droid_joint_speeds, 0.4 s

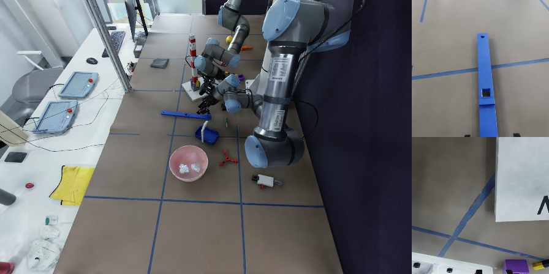R joints 24 -31 72 -132 133 23, 251 -43 68, -64 -32 -70, 45 -89 0, 29. L joints -20 -102 -107 -118 -67 -68, 446 241 75, 62 -6 -79, -12 -99 -2, 48. Camera 360 1117 1016, 3 -58 -82, -100 -4 -2

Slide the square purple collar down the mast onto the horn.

[-0.02, -0.13, 0.24, -0.05, -0.03, 0.07, 0.67, 0.00, 0.00, 0.00, 0.00, 0.00, 0.00, 0.46]
